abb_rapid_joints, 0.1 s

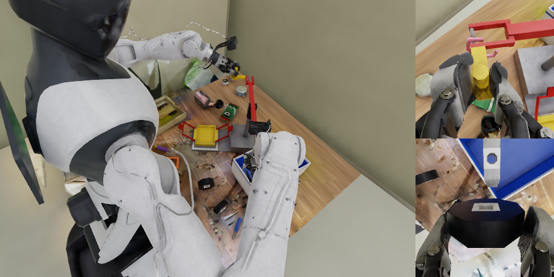R joints 36 0 -26 -125 -1 -13 71, 342 -300 280, 24 28 -93, 75 -66 0, 79. L joints 31 -53 -41 -74 29 -22 -32, 621 126 279, 58 -67 -47, -73 -68 5, 16. Camera -6 -477 919, 35 47 -81, 80 -60 0
T_ROB_R: MoveAbsJ [35.6,0.3,-26.4,-125.0,-0.7,-13.3,70.6], vmax, fine, tool0;
T_ROB_R: g_MoveTo 78.9;
T_ROB_L: MoveAbsJ [31.3,-53.3,-40.6,-74.5,28.7,-22.5,-31.7], vmax, fine, tool0;
T_ROB_L: g_MoveTo 16.2;

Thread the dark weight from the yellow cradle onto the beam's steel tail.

T_ROB_R: MoveAbsJ [35.9,-2.0,-26.1,-123.8,0.3,-12.5,70.9], vmax, fine, tool0;
T_ROB_R: g_MoveTo 38.4;
T_ROB_L: MoveAbsJ [31.3,-53.2,-40.6,-74.4,28.7,-22.2,-31.7], vmax, fine, tool0;
T_ROB_L: g_MoveTo 11.2;
